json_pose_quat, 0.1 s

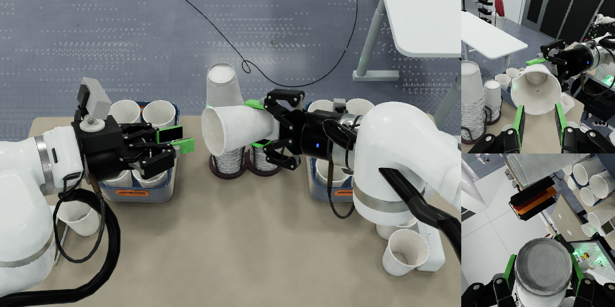R 494 -31 410, 44 86 -27, -52 0 -85, 69. L 427 85 455, 42 -87 -26, -81 -48 33, 44. Camera 0 -4 1058, 55 1 -83, 0 -100 -2
{"right": {"position": [0.494, -0.031, 0.410], "rotation": [0.605, -0.706, 0.368, 0.001], "gripper": 0.069}, "left": {"position": [0.427, 0.085, 0.455], "rotation": [0.409, 0.733, -0.302, 0.452], "gripper": 0.044}}

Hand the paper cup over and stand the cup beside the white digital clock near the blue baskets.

{"right": {"position": [0.496, -0.031, 0.411], "rotation": [0.605, -0.705, 0.369, 0.002], "gripper": 0.068}, "left": {"position": [0.433, 0.075, 0.450], "rotation": [0.408, 0.736, -0.302, 0.449]}}
